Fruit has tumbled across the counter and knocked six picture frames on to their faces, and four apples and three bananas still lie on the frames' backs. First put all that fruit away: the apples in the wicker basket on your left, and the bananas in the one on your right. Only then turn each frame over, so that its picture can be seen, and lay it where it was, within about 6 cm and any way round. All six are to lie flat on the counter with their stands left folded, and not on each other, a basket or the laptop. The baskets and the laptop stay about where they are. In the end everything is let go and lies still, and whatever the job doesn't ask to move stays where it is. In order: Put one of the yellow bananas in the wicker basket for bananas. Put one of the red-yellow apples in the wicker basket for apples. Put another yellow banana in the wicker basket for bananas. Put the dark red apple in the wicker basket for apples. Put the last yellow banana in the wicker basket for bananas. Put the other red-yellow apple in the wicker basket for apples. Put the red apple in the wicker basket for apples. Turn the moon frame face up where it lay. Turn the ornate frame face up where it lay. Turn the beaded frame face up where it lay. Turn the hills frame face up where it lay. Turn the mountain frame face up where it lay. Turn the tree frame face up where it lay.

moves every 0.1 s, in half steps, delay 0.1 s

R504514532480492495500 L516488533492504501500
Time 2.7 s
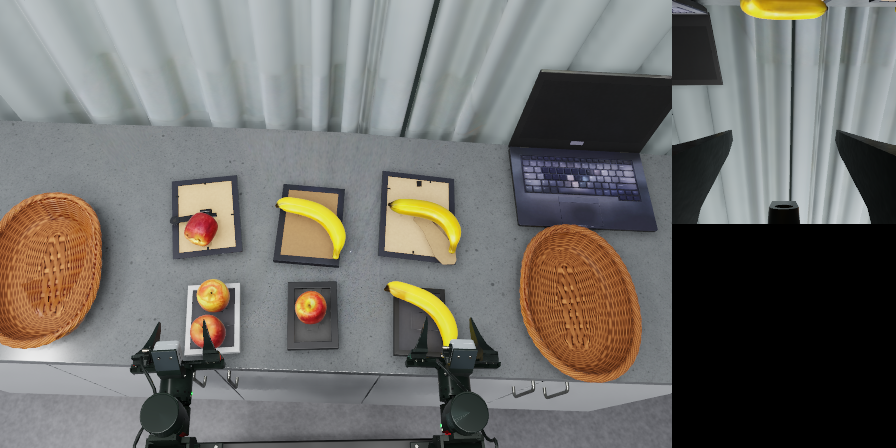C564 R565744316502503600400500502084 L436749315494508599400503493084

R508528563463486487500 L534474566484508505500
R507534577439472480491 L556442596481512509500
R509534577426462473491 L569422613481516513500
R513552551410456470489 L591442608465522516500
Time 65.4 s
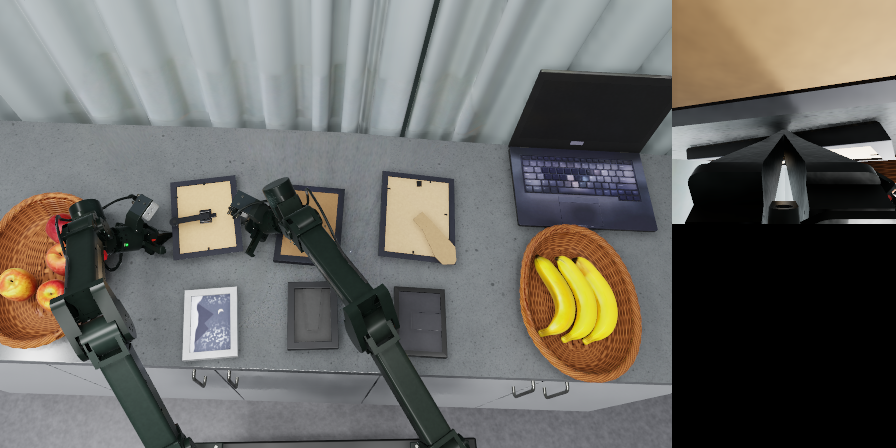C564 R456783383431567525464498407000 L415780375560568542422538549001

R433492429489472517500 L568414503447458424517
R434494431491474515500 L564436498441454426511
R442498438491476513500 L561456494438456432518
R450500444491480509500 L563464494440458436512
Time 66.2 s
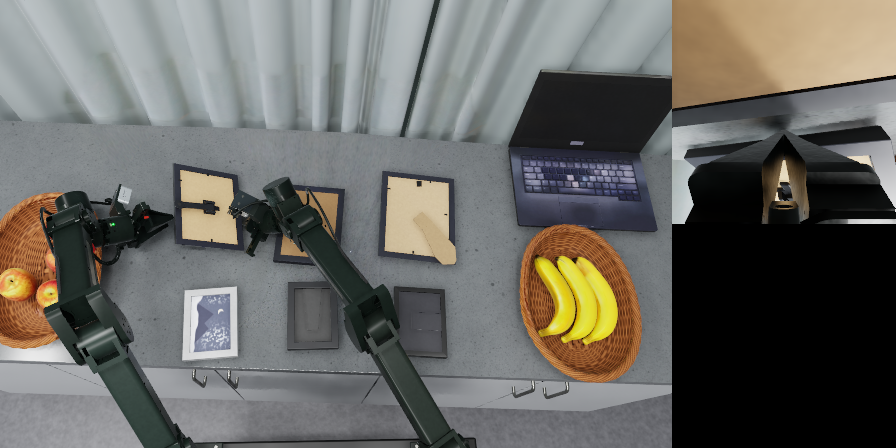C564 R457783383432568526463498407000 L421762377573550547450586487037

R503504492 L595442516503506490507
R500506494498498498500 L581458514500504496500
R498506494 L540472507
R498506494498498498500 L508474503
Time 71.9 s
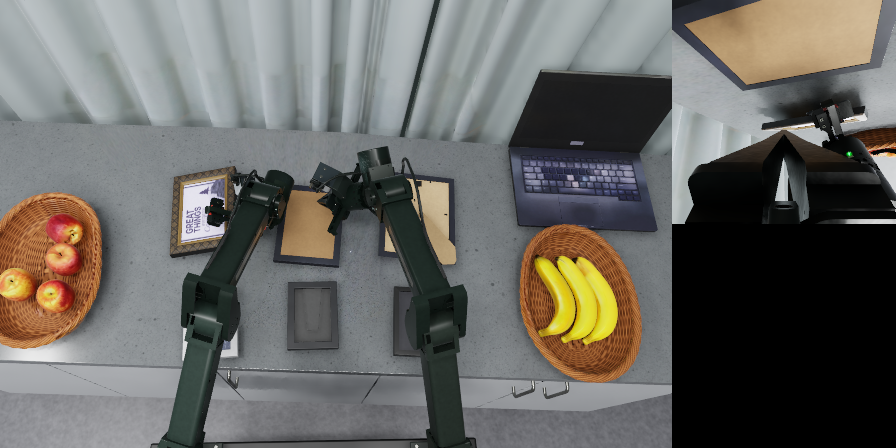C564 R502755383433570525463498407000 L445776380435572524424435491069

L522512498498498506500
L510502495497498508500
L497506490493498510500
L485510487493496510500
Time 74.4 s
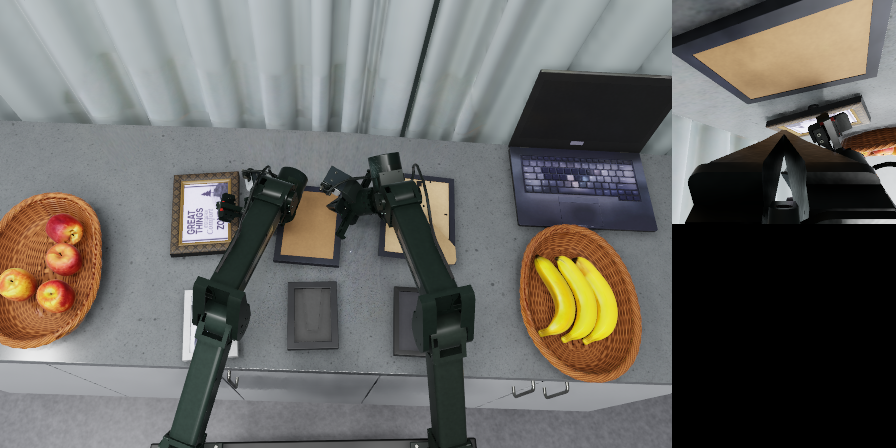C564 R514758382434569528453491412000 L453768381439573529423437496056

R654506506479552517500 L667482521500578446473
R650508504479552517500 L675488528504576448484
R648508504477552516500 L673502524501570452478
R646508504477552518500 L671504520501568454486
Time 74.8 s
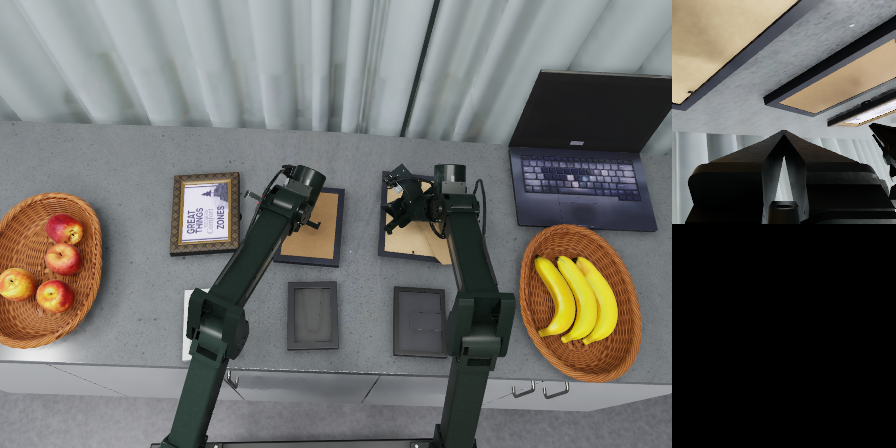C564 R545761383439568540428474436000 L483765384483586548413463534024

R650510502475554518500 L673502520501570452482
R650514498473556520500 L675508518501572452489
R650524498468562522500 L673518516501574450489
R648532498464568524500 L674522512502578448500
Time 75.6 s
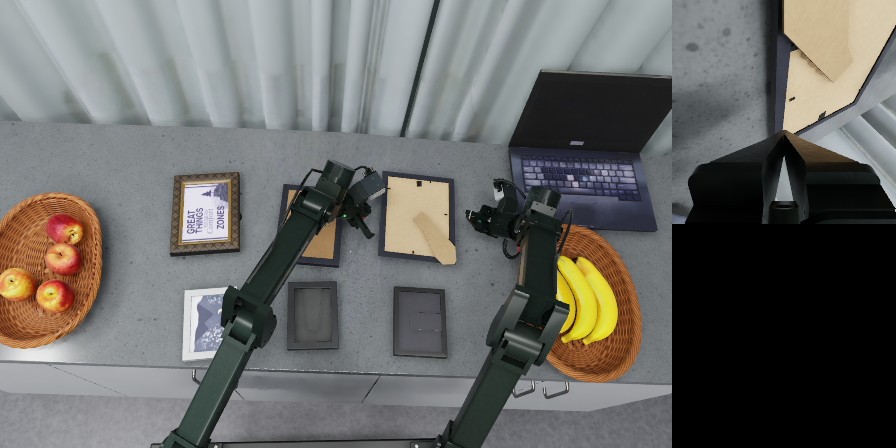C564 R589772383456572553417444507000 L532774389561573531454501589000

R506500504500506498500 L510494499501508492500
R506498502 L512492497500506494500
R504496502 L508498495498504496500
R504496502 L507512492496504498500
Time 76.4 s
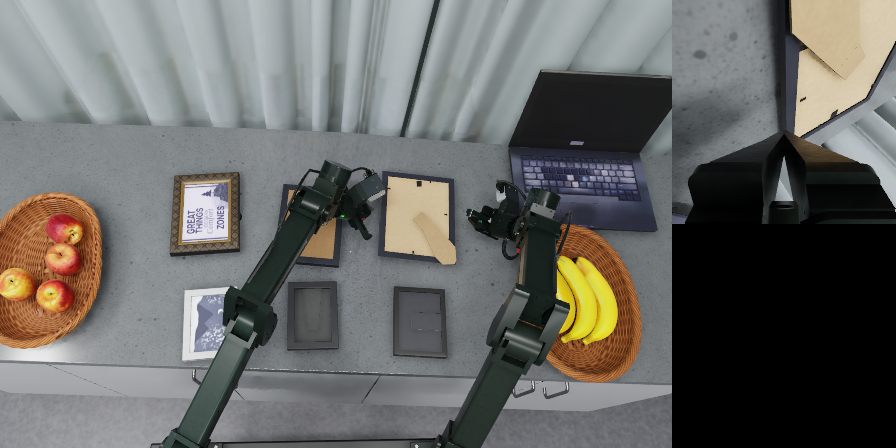C564 R590772383458573554417445509000 L533773389564571529457502590000

hold
hold
hold
L500494500
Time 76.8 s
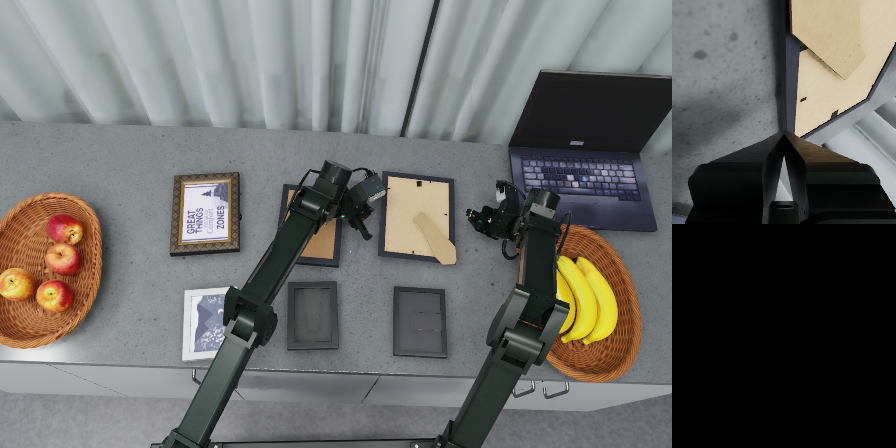C564 R590772383458573554417445509000 L533774388564571529457502590000

L500496500
L500494502
L500494502
hold
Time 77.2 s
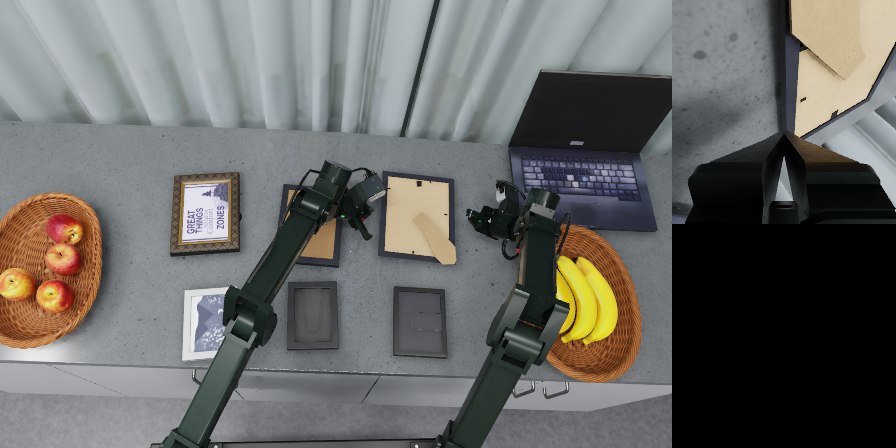C564 R590772383458573554417445509000 L533773389564571529457502590000

hold
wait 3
R498532500 L504532498
R494564500 L508564497502502498500
R494572502 L512566501
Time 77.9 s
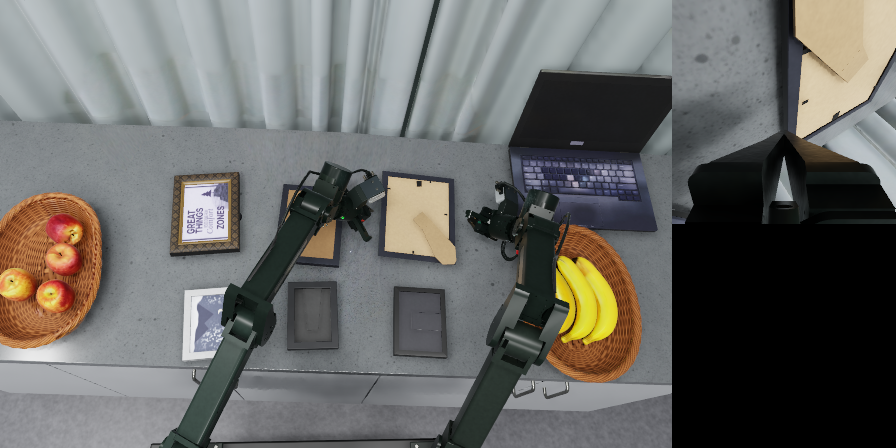C564 R589777383458573554417445508000 L533780387564572528457503590000

R494562502 L514550505
R490534505 L518518507
R486518505 L520516501
R452506495497492512500 L542514475494508496500
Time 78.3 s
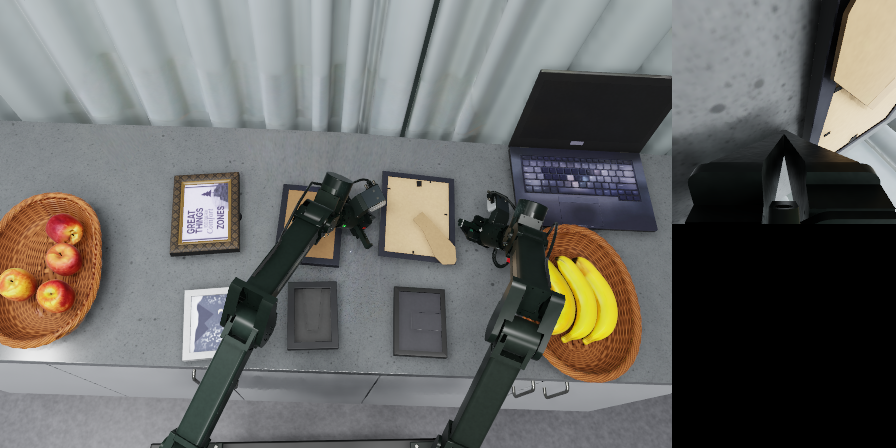C564 R588784384458572555417445508000 L536784388566569530459500591000

R421502485492484526500 L564512450489518489500
R413490482496480532500 L570502443487522483500
R403476483499476540500 L583490435488530475500
R405452484501476542500 L581490435490530475500
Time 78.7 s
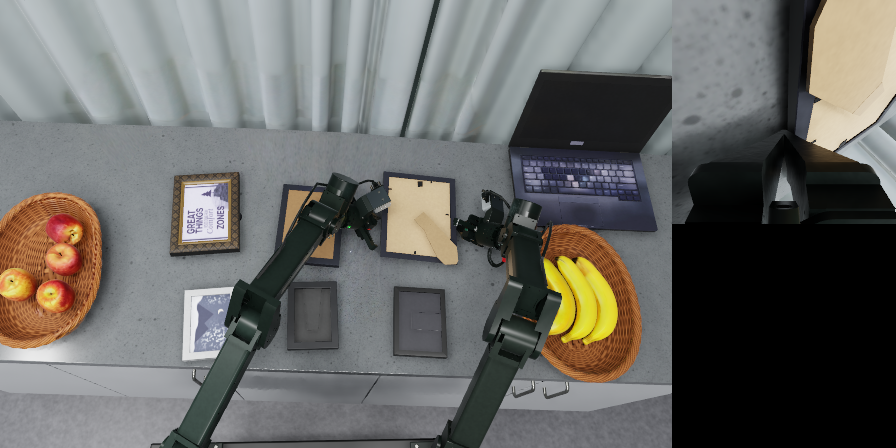C564 R585784384455571554418443507000 L539784388567568528460502591000

R405428486501476542500 L579490435490530477500
R411408486501480550514 L577490435491528479500
R416394490500482558509 L575490435491526481500
R418404490500484562517 L572492437491526481500
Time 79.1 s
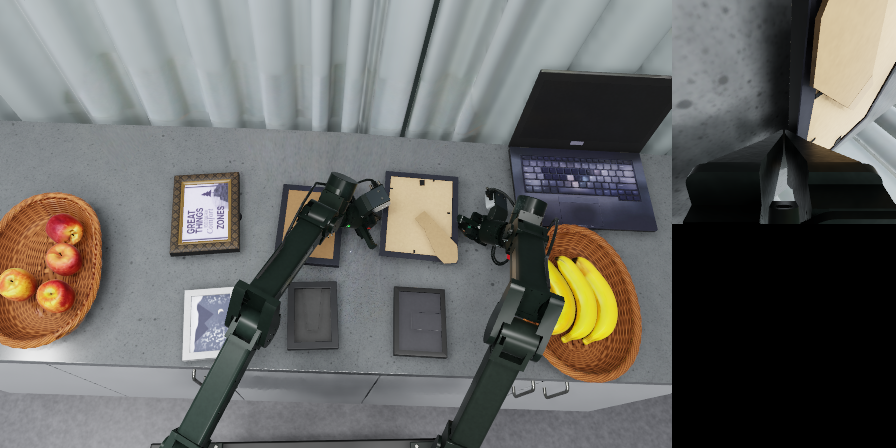C564 R585775383451569553423437510008 L539784388568567528460502592000

R419422488498486558511 L570492439489526483500
R421440489496490552518 L562498444491522485500
R422450491495490546513 L554500450491518489500
R416446498499492546515 L543494463495514492500
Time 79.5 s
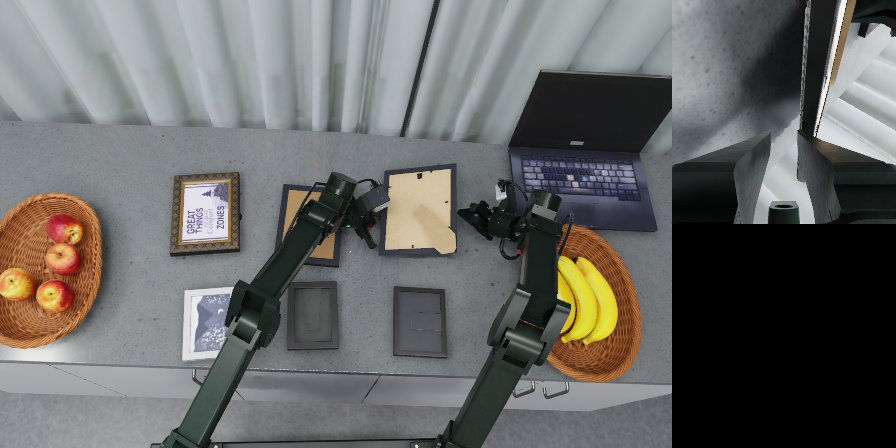C564 R582765383440558556436424511027 L539784388568567528460502592000

R414444502501494548509 L532488476498510494500
R405434508504494534510 L513496487500504498500
R399430507504492522506 L494504498500496504500
R399440505503490512507 L492506499500496506500
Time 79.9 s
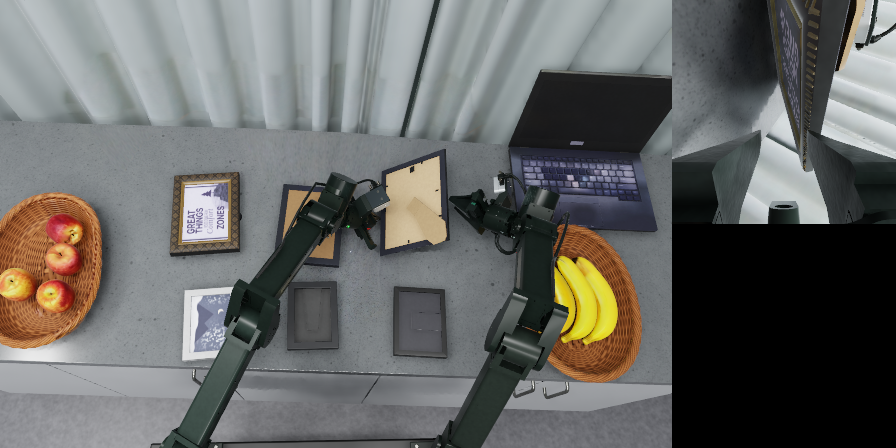C564 R572753385432544559451413509040 L538784387567568528459502591000

R412454504501492508500 L490508501500496504500
R454468501 L492508501
R488470501 L494508504
R500478500 L494508504
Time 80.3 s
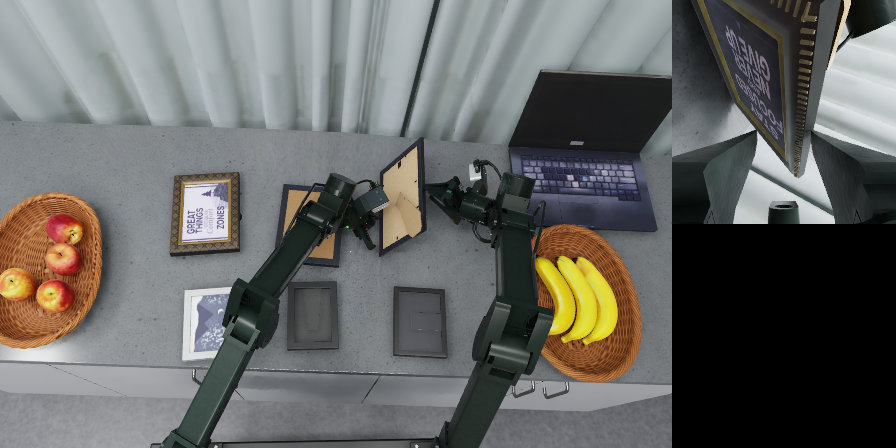C564 R559745386428542556453412506044 L537784387566569529459501591000

R494484500 L494506504
R466492502498500466500 L494506504
R442496504497498430500 L494504504
R438510502495496403490 L494502502
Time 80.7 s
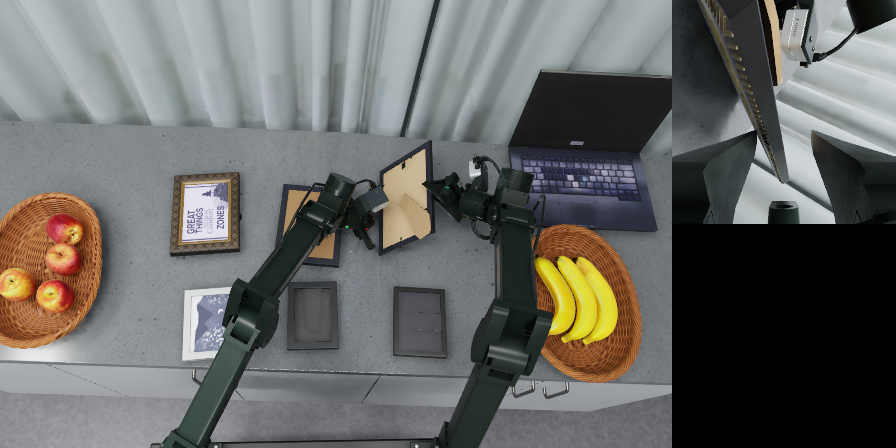C564 R556743387440556557437423509044 L537784387566569529458502591000

R450528499491496397490 L496498502
R490536495489500421479 L490478499
R515532493492500447484 L482456499
R520520493494500476480 L446426496
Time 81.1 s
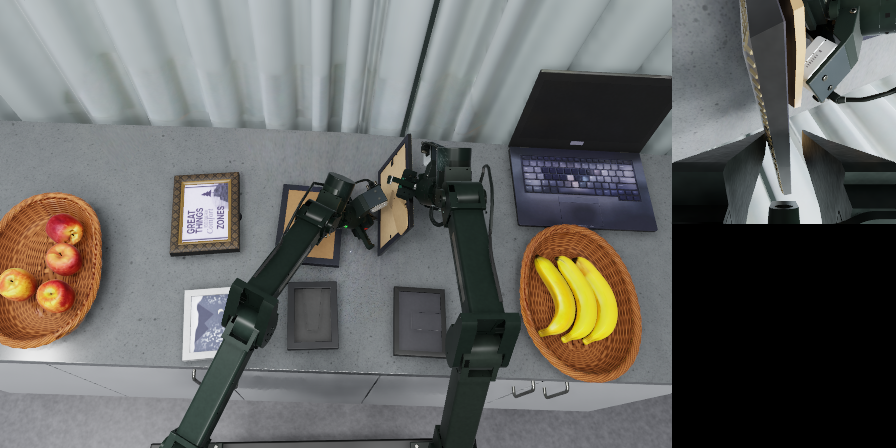C564 R548746387471580552408462508021 L535781387565570529458502591000

R516508499497502488487 L414408492
R504498500498500498493 L379420486
R502494502500500498495 L353446486
R502496500500500498495 L402478489
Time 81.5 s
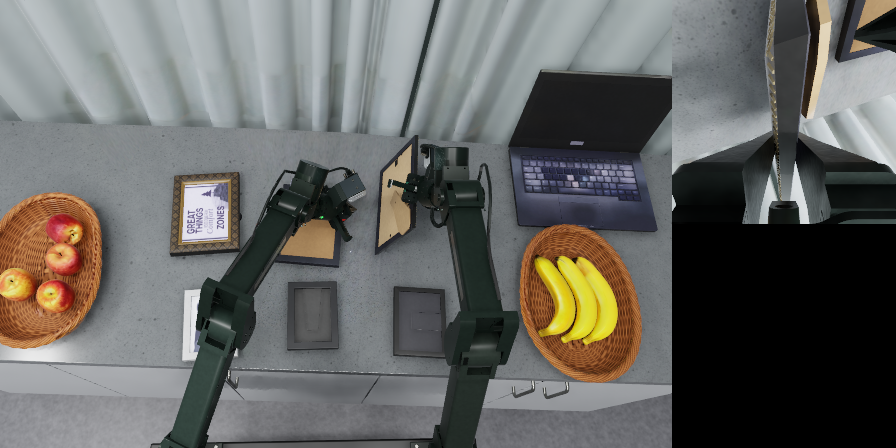C564 R551747386476582551406467509015 L515767385565570529457502590000

R502496502500500498494 L464494498
R502496502 L513498491
R502496502 L515498491
R502496502
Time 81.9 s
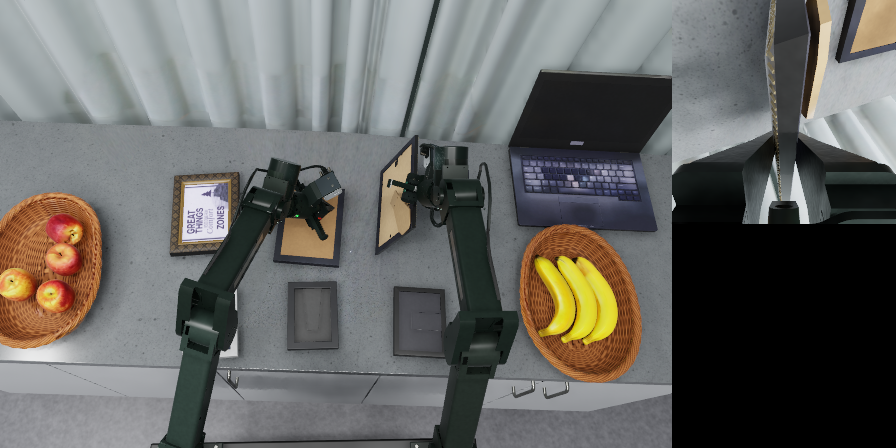C564 R551747386477583551406468509015 L510766385566569530458501591000

R502496502
hold
hold
hold
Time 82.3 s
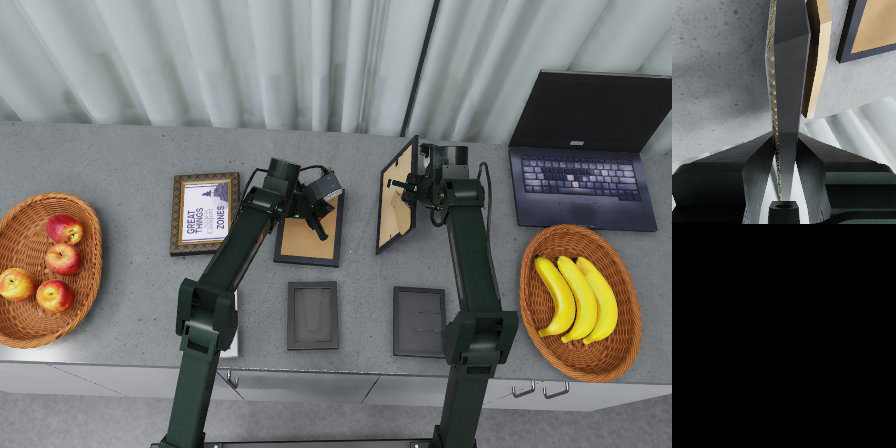C564 R551747386477583551406468509015 L510766385566569530458502591000

R506484500501500482486 L462476503
R512470501498500464490 L425452507
R518474499496500438490 L405440510
R520484497495498425490 L407442510
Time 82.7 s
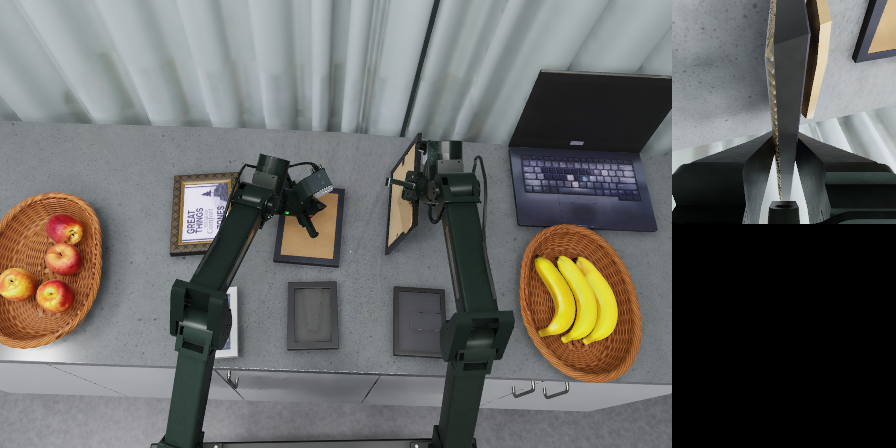C564 R553743387494586550401488510015 L499759386566569530457502590000

R524506494494498415490 L450470499
R532518494492500411490 L489490491
R538528499496502410490 L507498492
R540536501496504408490 L506496496
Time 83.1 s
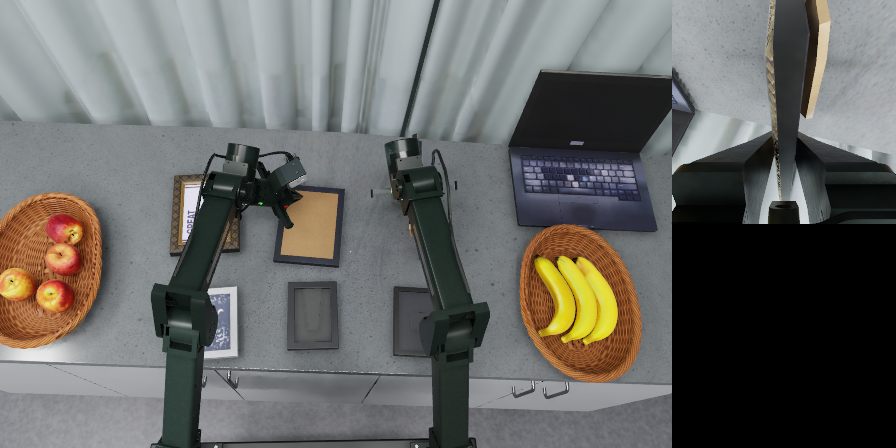C564 R556747385537581546408539505015 L492756386566569530457502590000

R538540503500504416490 L504496498
R536542502499504422490 L502496498
R526526500501502450490 L502496498
R520510499502504474490 L502496500
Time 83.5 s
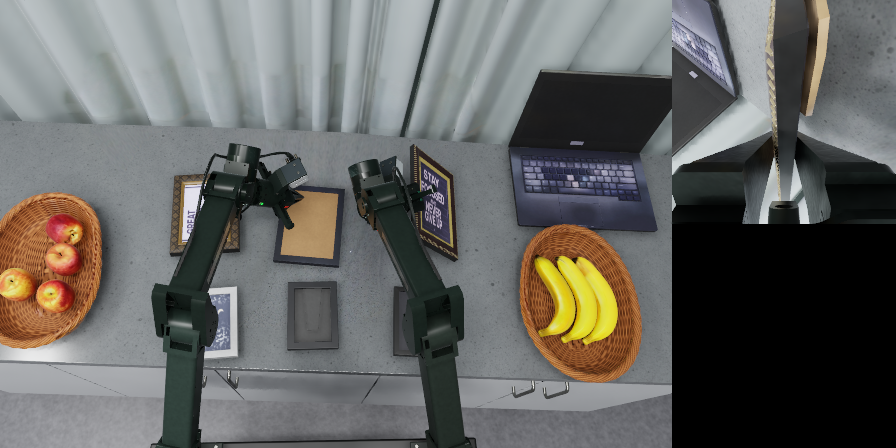C564 R559757386567559545432574503015 L492756386566569529458502591000

R500516500502502494520
R490532499504504500520
R480550499504504506535
R476560496501504510521
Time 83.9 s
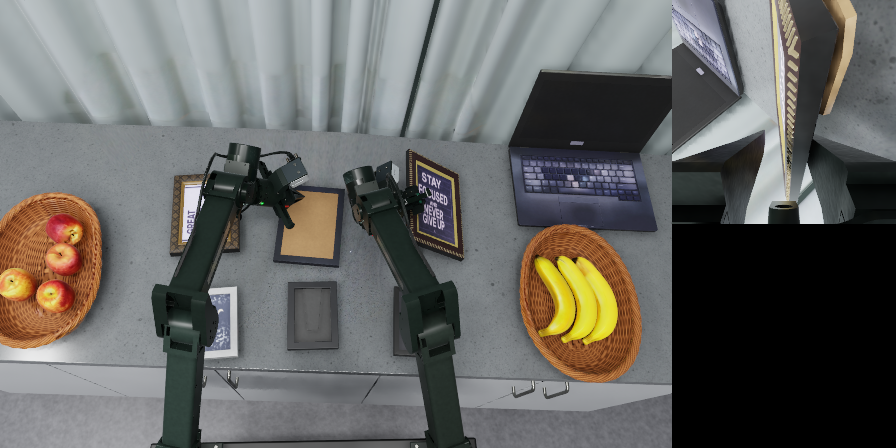C564 R558761386567559545432573504041 L493755386566569529458502591000

R476562498501502512525
R478562501503502512515
R478556501503502508513
R476546500502502506505
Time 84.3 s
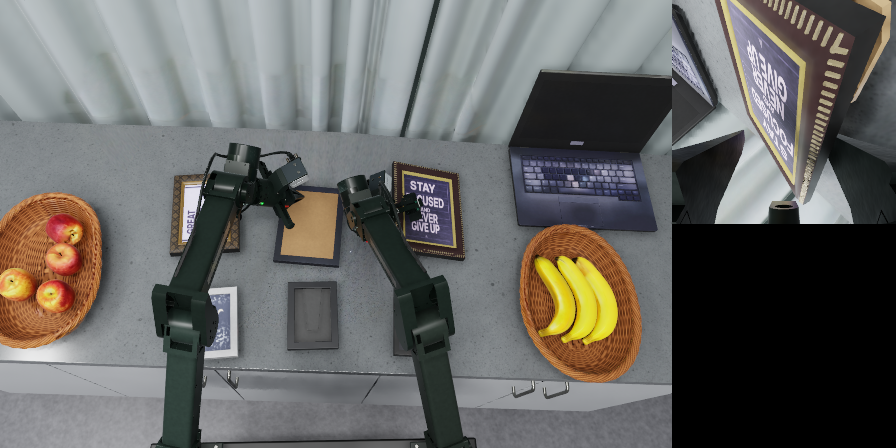C564 R554773386562564545427568504067 L493755386566569529458502591000

R472524500
R470506500
R484496499
R498504494
